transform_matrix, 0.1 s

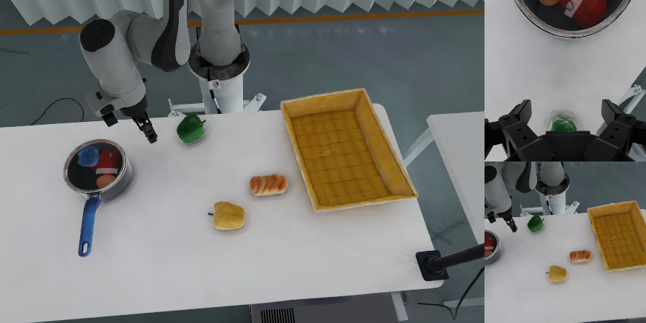R 402 -251 135, 0 1 -100, -90 -44 0, 85. Camera 926 -50 882, -45 6 -89, 14 99 0
matrix: 0.441 -0.897 0.000 0.402 -0.897 -0.441 0.008 -0.251 -0.007 -0.004 -1.000 0.135; gripper: 0.085

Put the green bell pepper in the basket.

matrix: 0.434 -0.901 -0.001 0.389 -0.901 -0.434 0.001 -0.220 -0.002 0.000 -1.000 0.127
